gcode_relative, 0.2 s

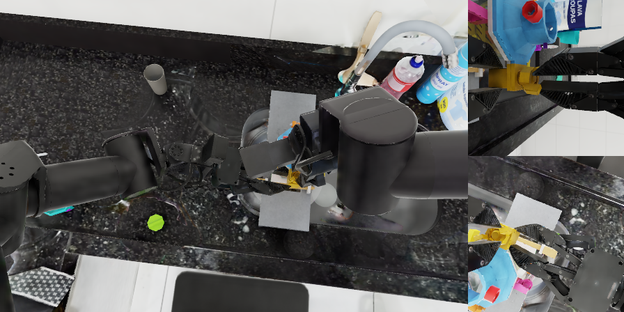R 361 -65 194, 1 -1 -100, 92 39 0, 17. L 361 -41 123, -2 -96 -28, -100 1 1, 25. Camera 160 48 884, 31 4 -95, 12 -99 0

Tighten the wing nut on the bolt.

T1 G91 G1 X1.1 Y-0.2 Z1.9 A-0.2 B0.0 C-15.5 S17.8
T2 G91 G1 X0.0 Y0.0 Z0.0 A0.0 B0.0 C0.0 S9.4
